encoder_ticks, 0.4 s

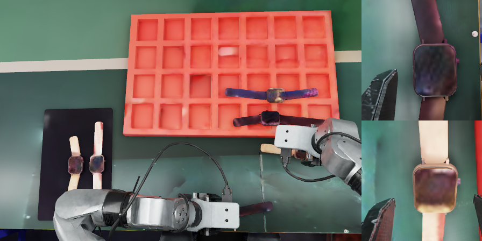R joints -65 -63 74 1 21 43 57, 277 -203 46, -1 8 -100, 98 -19 -2, 49. L joints -59 49 -72 -45 -65 63 4, 138 -6 46, -2 -53 -85, -100 3 1, 50. Camera 158 9 845, 24 9 -97, 0 -100 -9
1314,1330,2885,2057,2281,2535,2695,49,1377,2608,1229,1541,1304,2761,2094,50

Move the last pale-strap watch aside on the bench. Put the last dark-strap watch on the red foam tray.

1331,1346,2893,2071,2268,2526,2672,49,1391,2597,1199,1564,1346,2749,2088,50
